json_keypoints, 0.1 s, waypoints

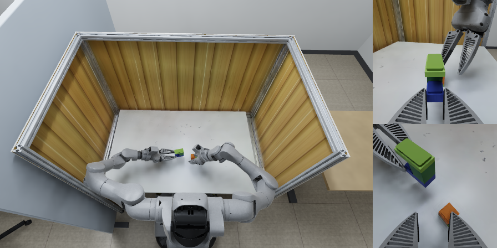R 418 -35 77, 26 41 -87, 82 -58 -3, 57. L 441 99 88, 19 -91 -38, -98 -20 0, 30. Camera -135 21 1416, 53 -1 -85, 1 -100 1
{"right": {"points": [385.9, -84.9, 181.3, 385.9, -12.9, 77.8, 449.1, -57.5, 75.7]}, "left": {"points": [418.6, 207.6, 133.8, 416.8, 93.9, 88.2, 465.7, 104.1, 88.2]}}

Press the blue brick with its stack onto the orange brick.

{"right": {"points": [420.7, -82.0, 201.6, 404.9, -24.1, 90.7, 475.4, -56.8, 90.8]}, "left": {"points": [418.3, 207.5, 134.1, 431.4, 96.8, 88.6, 450.9, 100.9, 88.6]}}
